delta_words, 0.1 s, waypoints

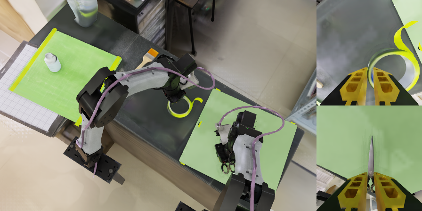R 247 964 176, 0 100 -4, 97 1 23, 13. L 64 953 410, 17 98 8, 49 -1 -87, 11. Camera 1009, 0 93 36, 100 0 0

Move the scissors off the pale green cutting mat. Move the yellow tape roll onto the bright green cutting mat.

R left 25 up 16 away 22 tipaway 2 cw 1 close 3 L left 20 up 17 away 20 tipaway 2 cw 4 tipright 4 close 4
